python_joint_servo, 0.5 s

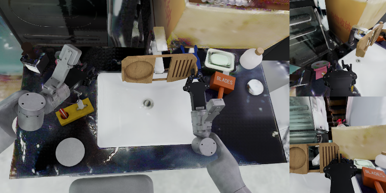R joints -9 44 -21 -99 33 -28 -21, 510 -299 292, 97 5 23, 5 -100 1, 6. L joints -45 49 58 -112 -75 34 24, 523 70 295, 73 -46 -50, -54 -84 0, 24. Camera 161 -5 1012, 34 -14 -93, -7 -99 13
right.servo_j([-0.152, 0.769, -0.368, -1.731, 0.576, -0.490, -0.366])
right.gripper.move(0.006)
left.servo_j([-0.790, 0.847, 1.006, -1.954, -1.302, 0.596, 0.423])
left.gripper.move(0.024)

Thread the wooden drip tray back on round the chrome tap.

right.servo_j([0.088, 0.647, -0.411, -1.536, 0.589, -0.406, -0.278])
right.gripper.move(0.000)
